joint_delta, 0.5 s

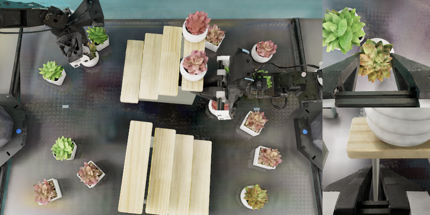R joints -21 0 59 -26 -39 14, 97 -77 125, 7 92 -38, 100 -7 1, 7. L joints 49 0 42 -17 33 43, 236 220 66, 11 -30 -95, -95 -33 0, 41. Camera -166 21 811, 29 -2 -96, 1 -100 2

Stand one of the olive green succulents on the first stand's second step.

R500500500500500500493 L504438464531592461459
